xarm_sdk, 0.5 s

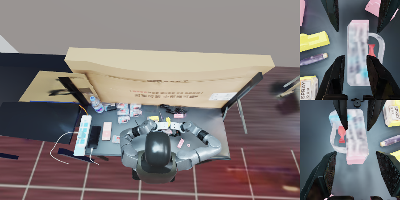R 219 -105 88, -1 65 -76, 100 0 -2, 53. L 222 -58 85, 1 -63 -78, -100 -2 1, 27. Camera -86 41 1152, 46 1 -89, 5 -100 1
right.set_servo_cartesian([219.2, -104.7, 88.2, -178.4, -40.3, 88.7])
right.set_gripper_position(551)
left.set_servo_cartesian([222.2, -58.5, 85.0, 179.4, -38.8, -88.5])
left.set_gripper_position(282)

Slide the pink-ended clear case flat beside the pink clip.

right.set_servo_cartesian([217.7, -106.1, 85.2, -178.4, -39.7, 88.7])
right.set_gripper_position(554)
left.set_servo_cartesian([220.9, -60.2, 85.4, 179.3, -39.0, -88.7])
left.set_gripper_position(166)
